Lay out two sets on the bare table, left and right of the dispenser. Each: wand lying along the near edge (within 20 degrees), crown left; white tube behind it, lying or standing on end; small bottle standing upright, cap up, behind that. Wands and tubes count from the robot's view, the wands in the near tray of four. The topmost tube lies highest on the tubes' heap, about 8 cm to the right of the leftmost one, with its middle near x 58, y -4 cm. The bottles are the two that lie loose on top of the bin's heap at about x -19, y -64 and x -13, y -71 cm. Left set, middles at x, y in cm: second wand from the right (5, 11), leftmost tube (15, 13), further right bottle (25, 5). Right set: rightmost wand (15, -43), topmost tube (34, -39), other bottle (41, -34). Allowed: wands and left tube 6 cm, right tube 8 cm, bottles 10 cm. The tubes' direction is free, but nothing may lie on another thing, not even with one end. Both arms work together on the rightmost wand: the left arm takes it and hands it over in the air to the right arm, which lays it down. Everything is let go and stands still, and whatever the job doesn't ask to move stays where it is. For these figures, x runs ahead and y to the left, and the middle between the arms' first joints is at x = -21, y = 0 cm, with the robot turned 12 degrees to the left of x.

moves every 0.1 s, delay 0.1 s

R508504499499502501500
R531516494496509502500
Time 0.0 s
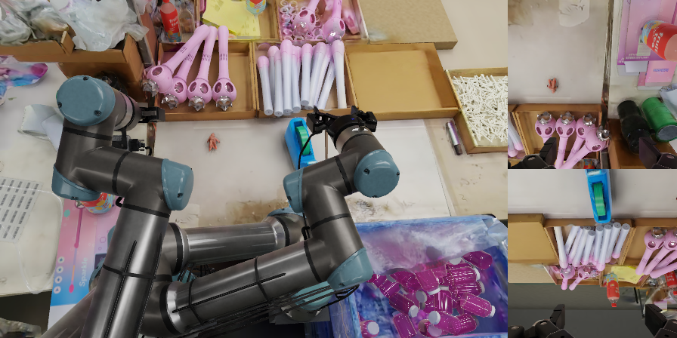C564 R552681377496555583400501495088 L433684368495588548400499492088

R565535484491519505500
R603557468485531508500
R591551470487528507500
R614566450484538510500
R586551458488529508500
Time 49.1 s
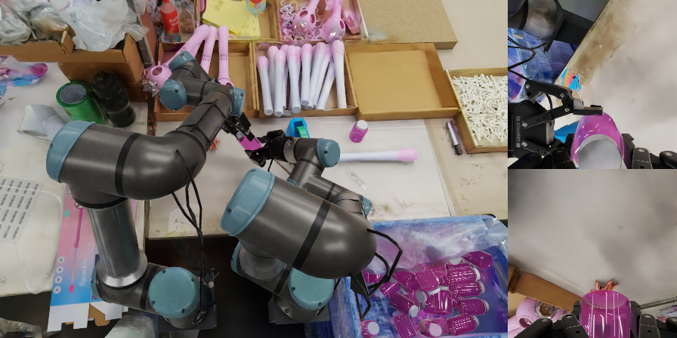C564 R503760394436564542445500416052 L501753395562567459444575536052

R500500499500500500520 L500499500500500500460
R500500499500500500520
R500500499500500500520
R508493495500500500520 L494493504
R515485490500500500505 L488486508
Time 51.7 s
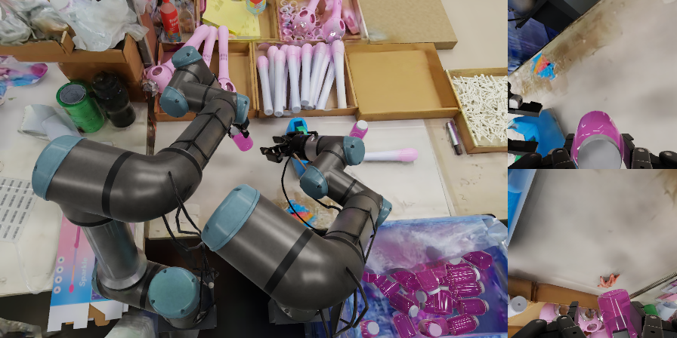C564 R517752391433563541435479427060 L495753398545586476418550527052

R522498507483515514500 L501521496509481526490
R522498507482515514500 L501521496509481526490
R522498507482515514500 L501522496508482525490
R521498507482515514500 L500522496508483523490
R521497507482515514500 L500522497507484521490
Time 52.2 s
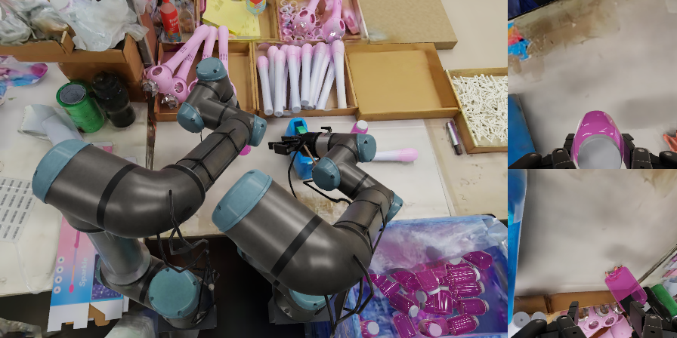C564 R523751393431560540430457443060 L495759397523597490404524513052

R520496508483515514500 L500522497506486518490
R520495509483514513500 L500522497505488516490
R520494510483514513500 L500523498504491513490
R519493510484514513500 L500524498503493510490
R518491511484513512500 L500525498502495507490
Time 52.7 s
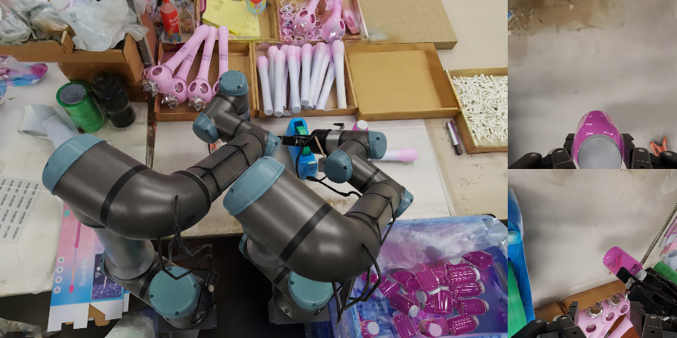C564 R529750396429558540430439463060 L495766396505600498400505500052

R517490511485513512500 L500525498502497504490
R516489512486512511500 L500523498501498503490
R514487513487511511500 L500521499
R513486513488510510500 L500516499
R511485514489509509500 L500511499
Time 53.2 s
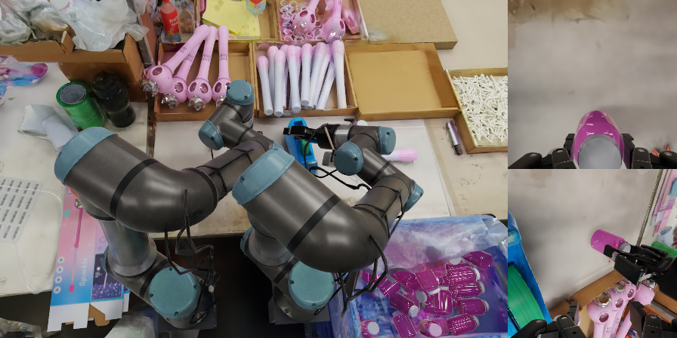C564 R534747400427555541435426483060 L495773396500600500400500497052

R509484514490508508500 L500507499500500500517
R508483514491507507500 L500505499500500500517
R506483514492506506500 L500503499500500500517
R504482514493505505500 L500502499500500500517
R502477518494505505500 L501494499500500500516
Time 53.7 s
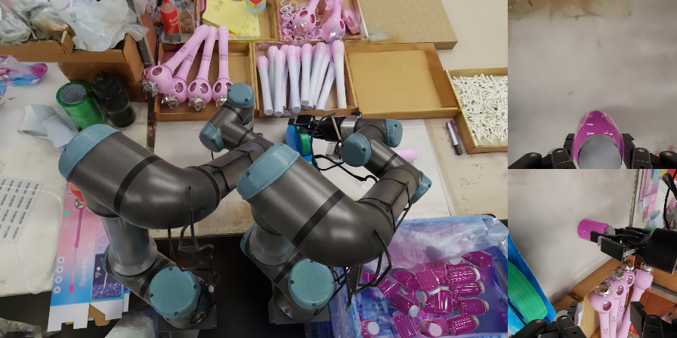C564 R537742404426553541440420496060 L495775396500600500400500497060

R500471522494505505500 L500487499
R499459531493506506500 L500475499500500500490
R498448539491507507500 L500463501500500500490
R497438545490509508500 L501455501500500500490
R497432550489509508500 L501450501
